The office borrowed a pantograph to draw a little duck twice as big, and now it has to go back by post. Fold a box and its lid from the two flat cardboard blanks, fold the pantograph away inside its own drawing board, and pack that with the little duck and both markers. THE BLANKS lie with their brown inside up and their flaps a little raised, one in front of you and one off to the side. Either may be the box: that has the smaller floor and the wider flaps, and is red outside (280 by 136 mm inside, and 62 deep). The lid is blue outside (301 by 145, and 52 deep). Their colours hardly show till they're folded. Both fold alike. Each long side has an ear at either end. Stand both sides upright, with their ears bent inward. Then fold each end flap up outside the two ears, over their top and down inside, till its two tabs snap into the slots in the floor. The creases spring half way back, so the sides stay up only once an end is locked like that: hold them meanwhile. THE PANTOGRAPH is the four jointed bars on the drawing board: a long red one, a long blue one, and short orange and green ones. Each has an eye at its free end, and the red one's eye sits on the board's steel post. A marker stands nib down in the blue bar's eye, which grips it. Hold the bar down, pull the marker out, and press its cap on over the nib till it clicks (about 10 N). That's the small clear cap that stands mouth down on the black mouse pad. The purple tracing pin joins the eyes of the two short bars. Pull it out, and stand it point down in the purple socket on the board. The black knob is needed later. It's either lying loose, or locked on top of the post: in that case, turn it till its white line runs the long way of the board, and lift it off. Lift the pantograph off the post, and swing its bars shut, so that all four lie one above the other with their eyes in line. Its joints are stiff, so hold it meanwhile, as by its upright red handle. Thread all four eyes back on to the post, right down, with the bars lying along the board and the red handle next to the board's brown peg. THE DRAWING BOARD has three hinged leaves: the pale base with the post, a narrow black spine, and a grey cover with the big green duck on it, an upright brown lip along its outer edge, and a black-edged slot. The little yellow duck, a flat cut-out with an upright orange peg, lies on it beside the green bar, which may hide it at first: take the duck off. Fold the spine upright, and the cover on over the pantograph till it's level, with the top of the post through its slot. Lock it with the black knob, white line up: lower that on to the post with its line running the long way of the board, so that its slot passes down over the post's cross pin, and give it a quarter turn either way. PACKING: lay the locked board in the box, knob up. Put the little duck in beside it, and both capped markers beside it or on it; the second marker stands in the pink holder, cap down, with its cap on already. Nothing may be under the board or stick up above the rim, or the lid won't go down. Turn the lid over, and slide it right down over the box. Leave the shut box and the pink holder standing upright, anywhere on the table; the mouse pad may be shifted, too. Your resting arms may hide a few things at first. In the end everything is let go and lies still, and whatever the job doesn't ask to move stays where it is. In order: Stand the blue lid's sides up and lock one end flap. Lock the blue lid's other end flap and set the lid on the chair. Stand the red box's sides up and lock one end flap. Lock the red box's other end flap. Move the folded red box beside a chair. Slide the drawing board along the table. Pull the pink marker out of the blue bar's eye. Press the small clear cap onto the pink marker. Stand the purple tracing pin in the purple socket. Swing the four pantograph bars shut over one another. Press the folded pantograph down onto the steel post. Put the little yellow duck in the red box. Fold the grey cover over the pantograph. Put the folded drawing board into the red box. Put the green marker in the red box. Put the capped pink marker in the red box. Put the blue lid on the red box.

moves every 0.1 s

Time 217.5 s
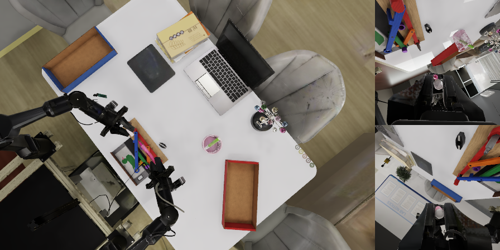C585 R471721236472545585437557448012 L448718264572549452569454557013

L499497490494503500490
L499498491494503500490
L499498491494503500490
L499498491495503500490
L499498491495503500490
L499498491494503500490
L499498491494503500490
L499498491495503500490
L499498491495503500490
L499498491495503500490
L499498491495503500490
L499498491495503500490
L499498492495503500490
L500499495496502500490
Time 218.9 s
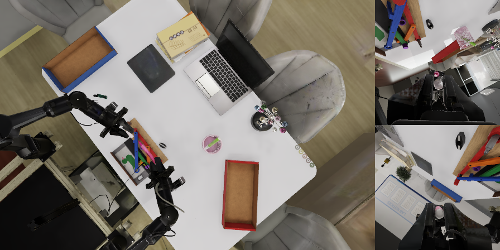C585 R471721236472545585437557448012 L448717262572547449570456557013

L500501497
L500502499
L500502499
L502506501499500501490
L504511504500499501490
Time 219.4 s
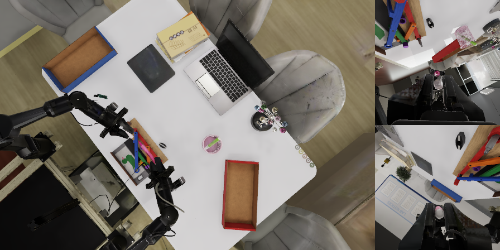C585 R471721236472545585437557448012 L448717262572547448570457557013

L506514505
L506515505501498500490
L507510502
L507506499
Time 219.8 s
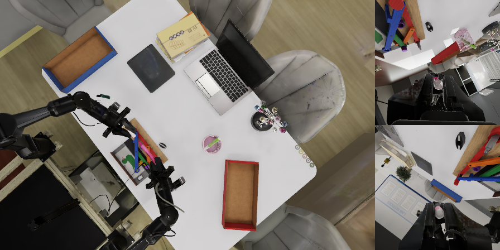C585 R471721236472545585437557448012 L450720262572547449569456557013

L506504496
L506503496
L507502496
L508501496
